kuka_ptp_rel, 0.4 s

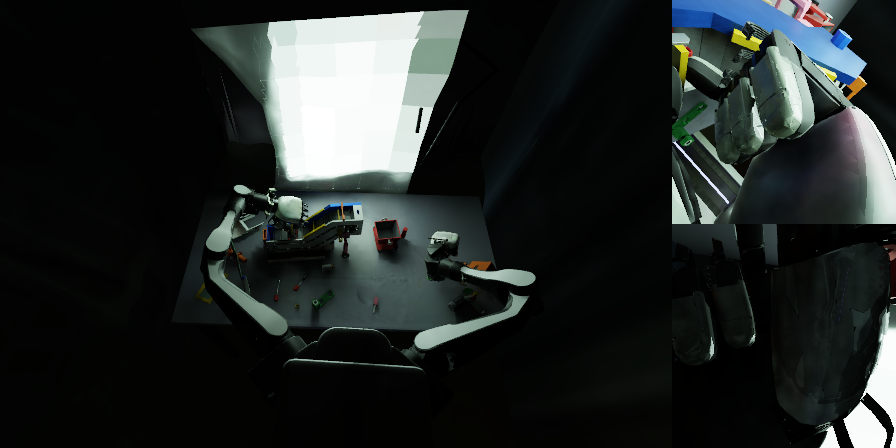R joints -38 -53 54 100 57 -138, 431 -309 57, 11 14 -98, -86 51 -2, 26, tips 30 97 73, 32 45 78, 27 73 8, 43 70 -3, 56 69 -17. L joints 28 -70 115 92 -82 0, 470 238 111, -31 -12 -94, 20 -98 5, 3, tips 28 -83 76, 28 -53 77, 22 -72 16, 38 -71 6, 54 -70 -5. Camera -198 31 1221, 54 4 -84, 9 -100 2

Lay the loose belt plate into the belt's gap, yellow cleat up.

R: GRIP(31.7)
L: PTP_REL {A1 1.96, A2 -0.05, A3 0.10, A4 -1.97, A5 0.23, A6 1.63}
L: GRIP(0.0)
